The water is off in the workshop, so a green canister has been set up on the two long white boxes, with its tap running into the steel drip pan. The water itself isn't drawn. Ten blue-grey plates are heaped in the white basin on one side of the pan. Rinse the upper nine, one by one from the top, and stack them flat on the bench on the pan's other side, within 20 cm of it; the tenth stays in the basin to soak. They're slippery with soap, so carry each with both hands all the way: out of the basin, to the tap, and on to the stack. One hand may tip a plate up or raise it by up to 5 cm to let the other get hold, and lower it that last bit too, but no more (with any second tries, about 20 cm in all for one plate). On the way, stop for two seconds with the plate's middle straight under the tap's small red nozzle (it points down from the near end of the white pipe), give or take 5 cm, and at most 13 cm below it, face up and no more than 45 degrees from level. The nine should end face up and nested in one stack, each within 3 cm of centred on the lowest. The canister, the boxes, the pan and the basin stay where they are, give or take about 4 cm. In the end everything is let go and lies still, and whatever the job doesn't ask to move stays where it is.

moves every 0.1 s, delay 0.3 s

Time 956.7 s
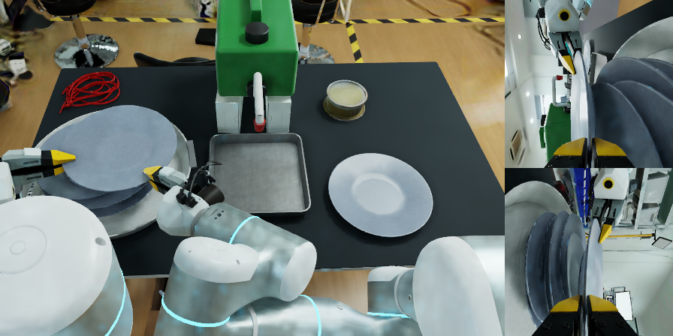C550 R445674390421523557484403516004e567693321 L407673398588522541479597492004e361585258

R516497501 L516496501
R516497500500500499497 L516496500
R516497500 L516496500
R511498501 L511497500
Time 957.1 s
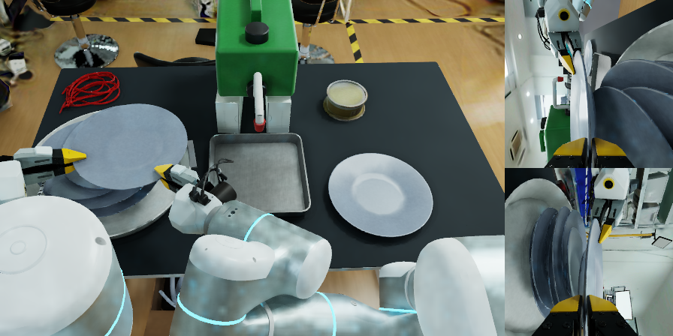C550 R451673390421523557483403516004e572692323 L413672398588522541480598492004e361585258

R511500501 L511498500
R513501501 L513499501
R516501501 L517499501500500498497
R517500501 L517499500
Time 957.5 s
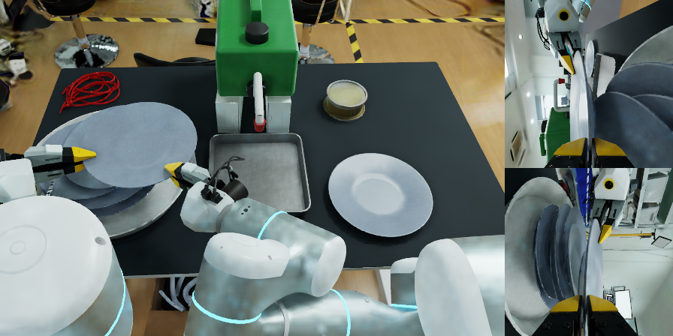C550 R456672390421523557482403515004e578690324 L418671398588522541480598492004e361585258

R517501501 L517499500
R517501501 L517499500
R517501501499500499497 L517499500
R517501500 L517499500
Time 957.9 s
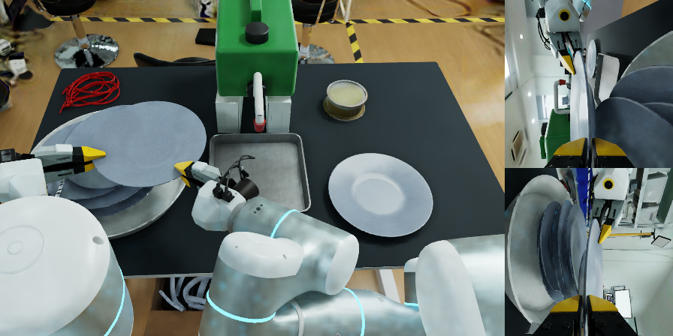C550 R462672390421523557482403515004e584689324 L423671398589521542481598492004e361587257

R517502501e517495494 L517500500
R517503501 L517501500
R517504501 L517501500
R517504501 L517501500
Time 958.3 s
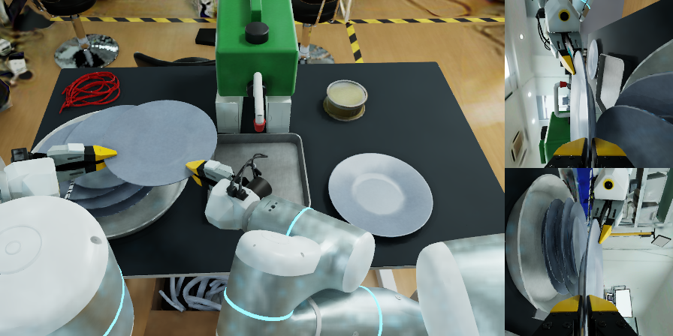C550 R467671391421524556482403515004e591686323 L429671399589521542481598492004e361588258

R518504501 L518501500
R518503501 L518501500499499499497
R518503501499500499497 L518501499
R517503501 L518501499
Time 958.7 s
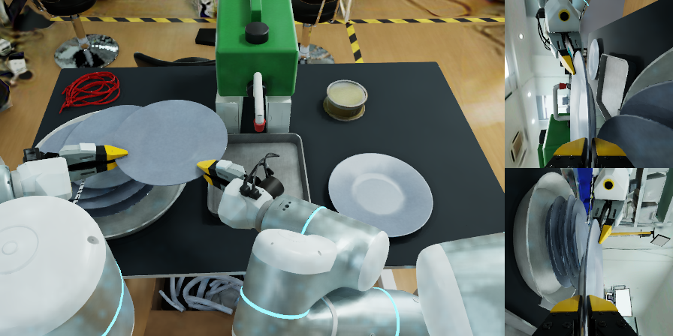C550 R473671391421524556482403515004e598684321 L435671399588521542481598492004e360590259

R512503501 L512501499
R512505501 L512501499
R514505501500500500497 L514502500
R518505501 L518502500
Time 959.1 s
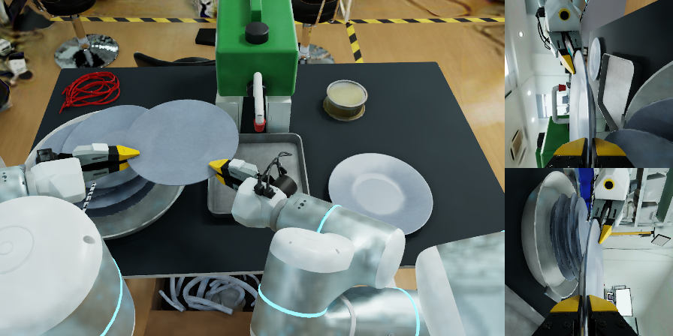C550 R479671392421524556481403515004e606681318 L440671399588521543481598491004e360592259

R518505501 L518502499e499514502
R518505501e524485490 L518502499500500500497e499514501
R518504502499500499497e525483490 L517502500
R518505502 L517501500
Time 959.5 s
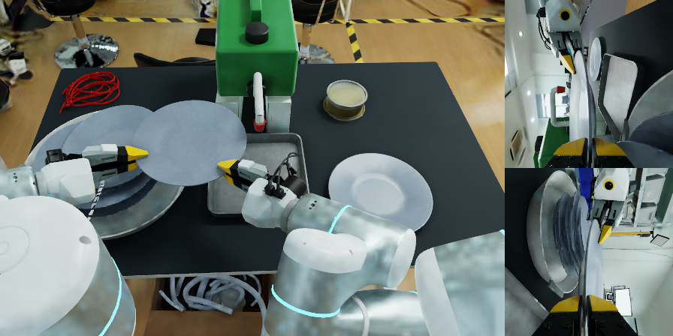C550 R484672392420524555482403515004e613678314 L445672400588521543481598491004e359595260

R518505502 L518502499500499499497
R518505502500500500497 L518502499
R518506501e523483482 L518502499
R519505501e522482484 L519502499
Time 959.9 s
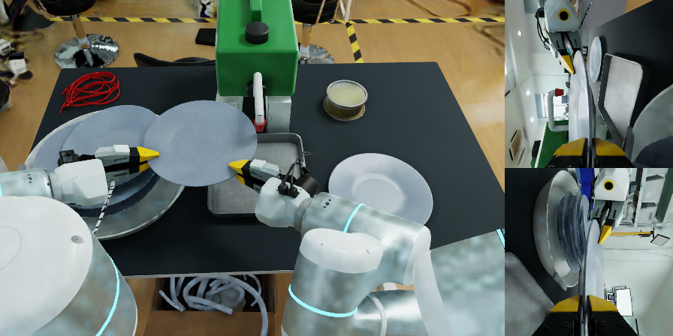C550 R489673393420524555481403515004e621672311 L451673400587521543481598491003e359599262

R518507502 L518502499
R518507502 L518503499
R519506502499500499497 L519502499
R520506502 L519502499500500499497
